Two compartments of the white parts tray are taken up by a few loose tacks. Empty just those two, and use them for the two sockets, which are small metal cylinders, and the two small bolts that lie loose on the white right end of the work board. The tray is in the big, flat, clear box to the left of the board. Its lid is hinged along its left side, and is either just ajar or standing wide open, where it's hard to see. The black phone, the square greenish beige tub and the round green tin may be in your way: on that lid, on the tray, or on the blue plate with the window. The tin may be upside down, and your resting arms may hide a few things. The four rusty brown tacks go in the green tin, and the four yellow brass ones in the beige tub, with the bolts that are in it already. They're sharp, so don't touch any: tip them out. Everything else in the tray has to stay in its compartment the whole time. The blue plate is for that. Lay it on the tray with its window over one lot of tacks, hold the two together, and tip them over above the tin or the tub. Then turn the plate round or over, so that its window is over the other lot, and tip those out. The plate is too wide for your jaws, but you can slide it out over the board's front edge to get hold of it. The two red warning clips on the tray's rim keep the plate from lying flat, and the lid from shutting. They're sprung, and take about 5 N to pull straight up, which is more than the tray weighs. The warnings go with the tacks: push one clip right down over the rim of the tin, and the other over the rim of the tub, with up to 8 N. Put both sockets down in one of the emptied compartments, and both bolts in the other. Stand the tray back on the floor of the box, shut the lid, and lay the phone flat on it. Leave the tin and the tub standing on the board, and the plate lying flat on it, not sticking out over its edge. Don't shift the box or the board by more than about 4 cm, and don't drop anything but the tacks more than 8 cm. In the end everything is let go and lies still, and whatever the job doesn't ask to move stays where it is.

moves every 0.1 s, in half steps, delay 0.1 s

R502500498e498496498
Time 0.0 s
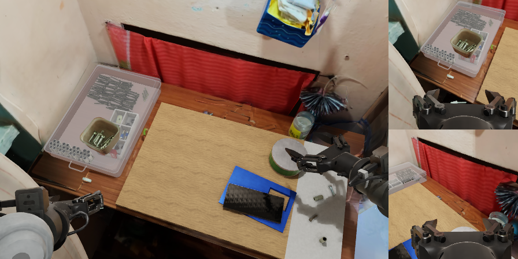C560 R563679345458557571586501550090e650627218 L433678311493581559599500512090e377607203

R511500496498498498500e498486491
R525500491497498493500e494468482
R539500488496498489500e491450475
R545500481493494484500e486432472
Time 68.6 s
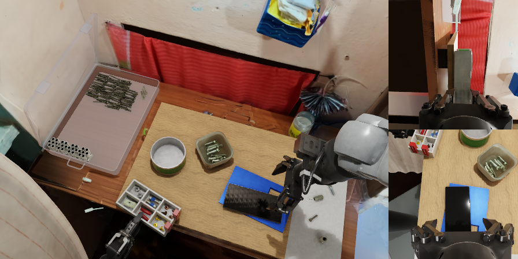C560 R542691316469595509527500596090e582546255 L464713309552500585500400500030e407683164

R477530501e437502533
R493514496e472502516
R498504498
hold
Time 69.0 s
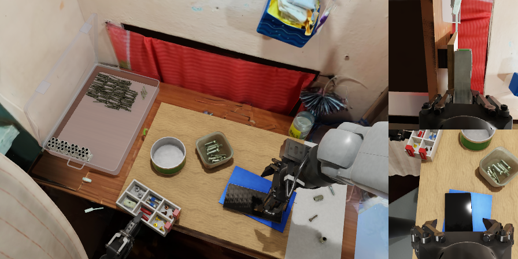C560 R538696317468594510528500596090e571547261 L464713309552500585500400500030e407683164

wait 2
R500526502e501510531
R499580504e496534591
R499622494e492560636
R502610480494500501500e492558617
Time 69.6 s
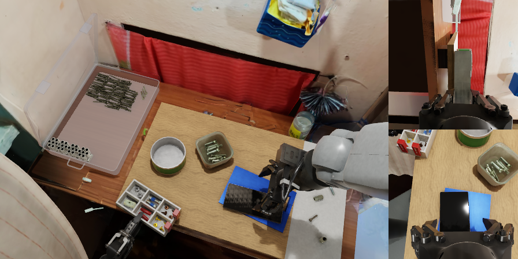C560 R538705319468594512528497596090e570550269 L464713309552500585500400500030e407683164

R502556482494500501500e497534559
R501516494
hold
hold
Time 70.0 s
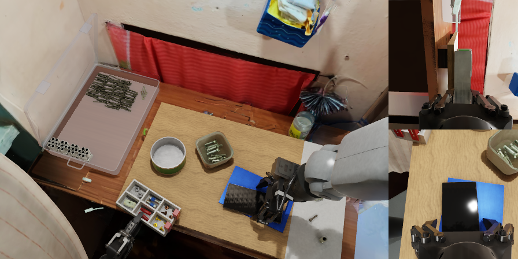C560 R538716316468594509528500596090e569556282 L464713309552500585500400500030e407683164

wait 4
R498500500500500502460
R498500500500500502460
R502500498500502500460
R502500498500502500460
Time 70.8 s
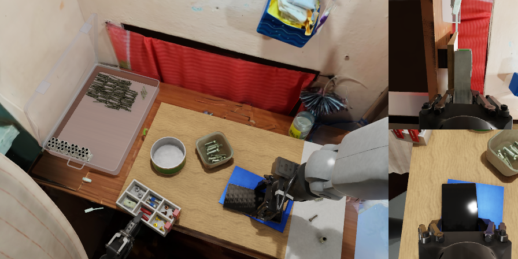C560 R538716317467594509528500596073e570556283 L464713309552500585500400500030e407683164

R502500498500500500460
R502500498500500500460
hold
hold
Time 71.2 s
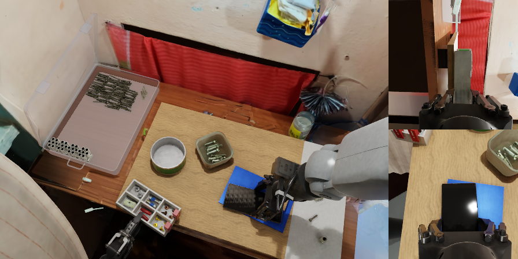C560 R538716317467594510528500596073e570556282 L464713309552500585500400500030e407683164

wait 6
R500486500e500490484
R502456500500500498490e503472451
R501446504e503468439
R498466510e500480463
R499488506
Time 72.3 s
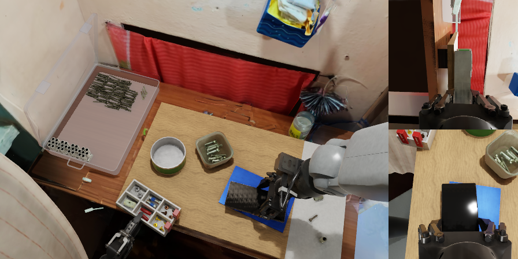C560 R538709316468594509528500596073e570552275 L464713309552500585500400500030e407683164

hold
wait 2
R504498519500504500490e501502504
R522496568500514498490e512510519
R547492627500526498490e527522535
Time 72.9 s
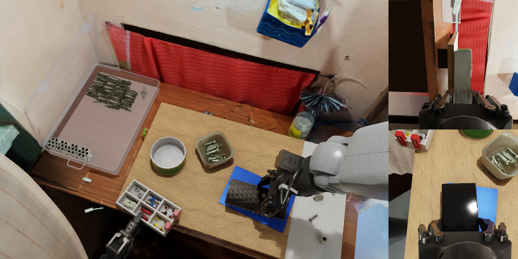C560 R539708319469595510530500595073e571552275 L464713309552500585500400500030e407683164

R564486662502536500490e537530545
R576484663504538501490e539532546
R572486635502532502490e534530538
R552492588500522502490e524522528
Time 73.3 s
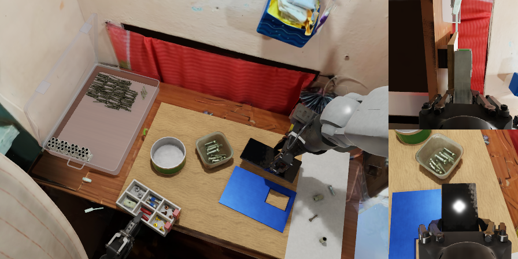C560 R552705347473595517552500586073e576557282 L464713309552500585500400500030e407683164

R524498540502510502490e511512513
R504500509
hold
hold
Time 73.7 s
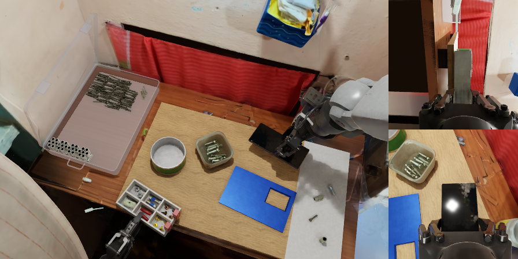C560 R557705355473594519558500582073e579559285 L464713309552500585500400500030e407683164

hold
R498524502e498514518
R496570501e499538549
R498584498e502546556
R498552491e503528533
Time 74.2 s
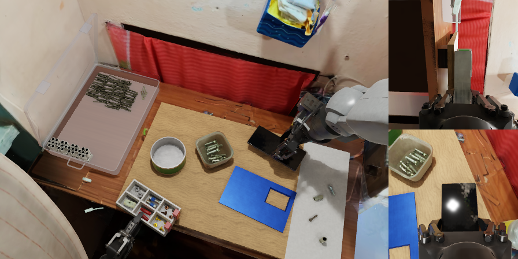C560 R557712356473594520558499582073e579562289 L464713309552500585500400500030e407683164

R498516500
R497500505
R497500503
hold
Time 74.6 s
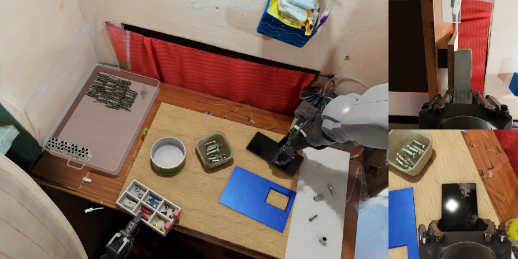C560 R557717355473594519558500582073e579565293 L464713309552500585500400500030e407683164

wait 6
R500498502500500500517
R500496500500500500517
R500496500500500500515
R500496498498500500506
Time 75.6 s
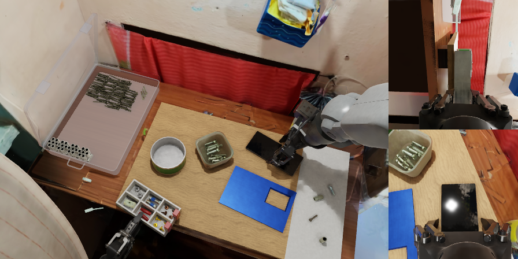C560 R556716355473594520558500582086e579565293 L464713309552500585500400500030e407683164

R501470496
R500444498
R502456502
R502484500e509492488
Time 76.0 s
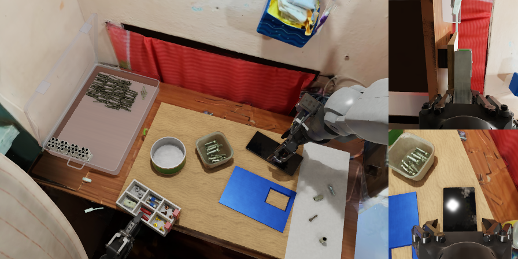C560 R556710356473594519558500582089e579562289 L464713309552500585500400500030e407683164

R503500495e509500496
R501500496
R501502496
R501502496
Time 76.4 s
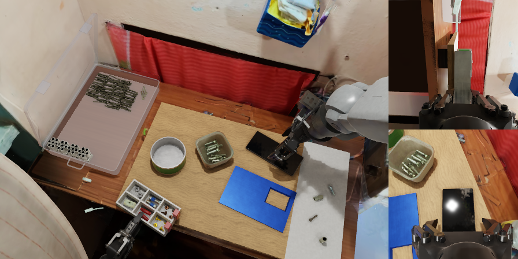C560 R556709356473594519558500582089e580562288 L464713309552500585500400500030e407683164

R501502496
R501502496
R501502496
R501500496
R501500496
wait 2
R498500498500498500500e498500500
R492500498502490498500e500500500
R484500498504480499500e502502502
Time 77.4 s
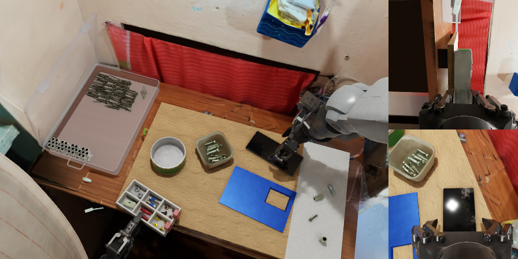C560 R556709355473594519556500583089e580562288 L464713309552500585500400500030e407683164

R472500496504472499500e503504505
R469502493504466499500e505506507
R463500492506458499500e506508508
R462502487506452499500e508508508
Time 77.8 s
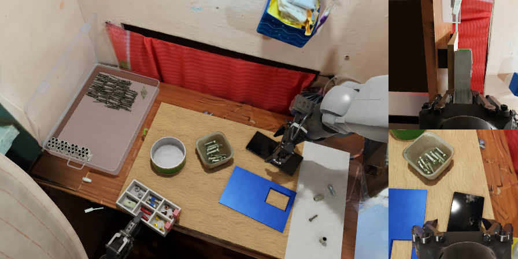C560 R551709354470594516536496593089e581562289 L464713309552500585500400500030e407683164

R459502483506446499500e508510510
R462502477505444497500e508510510
R467504472505442497500e508510510
R474504470503438497500e510512510
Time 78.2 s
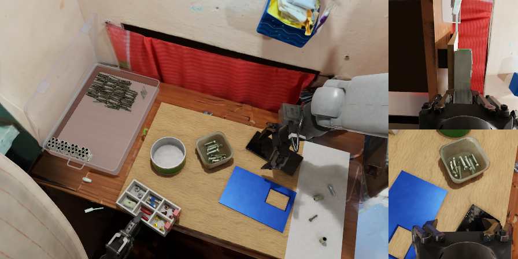C560 R544709349468594507496491600089e582564290 L464713309552500585500400500030e407683164

R485506466501438494500e510512510
R491506469503438495500e510512510
R501506469502440492500e508510508
R510506474502444490500e508510508
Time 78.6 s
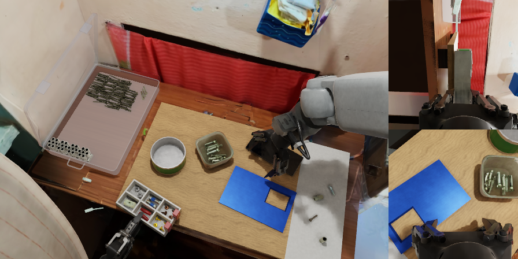C560 R542711342472596494451491586089e584566292 L464713309552500585500400500030e407683164

R517504479502448490500e508510508
R520504482500452490500e508510508
R523504491500458490500e506510508
R521502497502464490500e505508507
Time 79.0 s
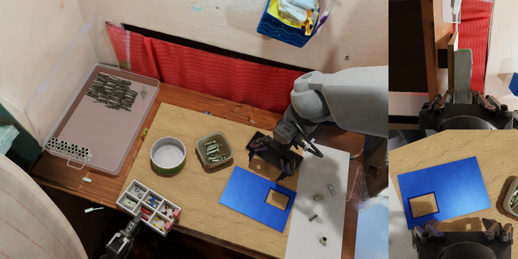C560 R547711337484598487421495562089e586568293 L464713309552500585500400500030e407683164

R521502499502472492500e505506505
R515500499499480494500e503506505
R510502500499488496500e501504504
Re502502502
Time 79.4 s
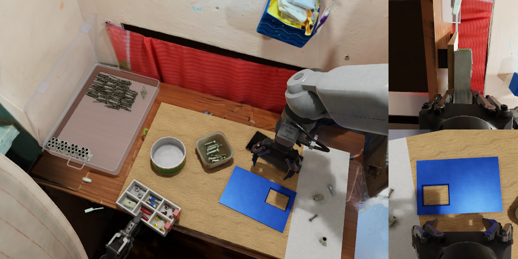C560 R551712337492599485411500546089e587569294 L464713309552500585500400500030e407683164

hold
hold
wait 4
R500512500e501506506
R500536500e498518518
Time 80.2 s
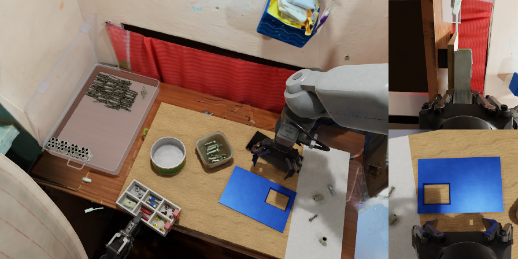C560 R551712337493599485410500544089e587570295 L464713309552500585500400500030e407683164

R498544498e497522522
R499526496e499514514
R498508498
R498504500
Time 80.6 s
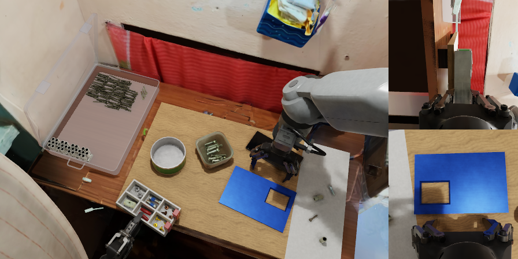C560 R551718337493599485410500544089e586572298 L464713309552500585500400500030e407683164

hold
hold
R498504498
R498504498
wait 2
R491500475500506502500
R484496453500512500500
R476496431498522502500
R475496427500530502500
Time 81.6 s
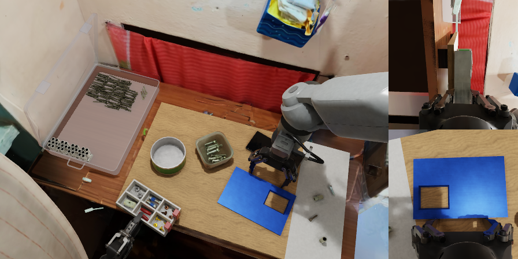C560 R549717332491599486414500551089e587570296 L464713309552500585500400500030e407683164

R473498426500528500500
R467498427498524500500
R478498454498512500500
R478498462500508500500
